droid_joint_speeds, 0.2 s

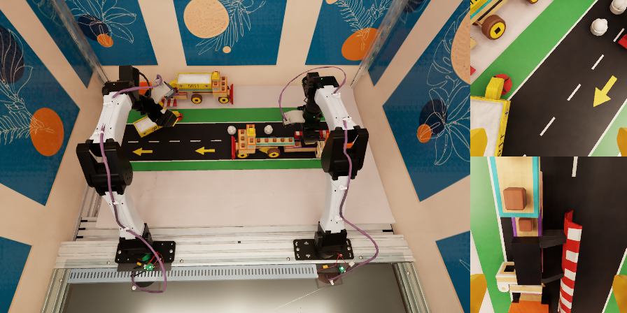R joints 4 125 119 -82 1 -89, 429 -283 113, 2 -2 -100, 100 4 2, 93. L joints 2 114 108 -61 31 45, 466 243 189, 37 -49 -79, -77 -64 4, 92. Camera -166 -1 943, 50 -1 -87, -1 -100 0

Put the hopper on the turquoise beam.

[0.00, 0.00, 0.00, 0.00, 0.00, 0.00, 0.00, 0.24, 0.21, 0.10, -0.05, 0.12, 0.30, 0.00]
